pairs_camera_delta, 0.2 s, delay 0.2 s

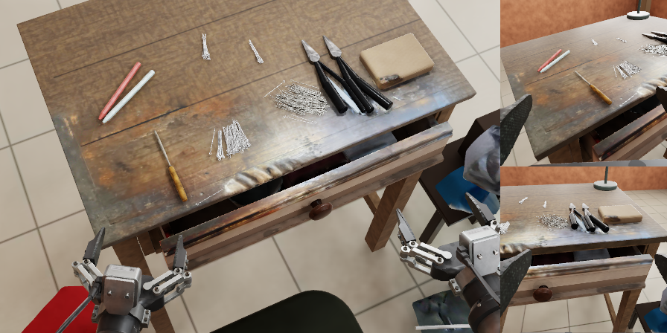R 250 49 902, -24 -69 68, 97 -23 11, 100. L -144 87 883, 8 -71 70, 100 9 -3, 100. Camera 937, 0 -47 -88

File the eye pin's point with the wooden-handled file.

R: position x=-41 y=+0 z=+8 rotation rx=-3.3 ry=+0.3 rz=-1.3 grip=-51 | L: position x=-1 y=+4 z=+5 rotation rx=-5.9 ry=+0.7 rz=+8.1 grip=-51
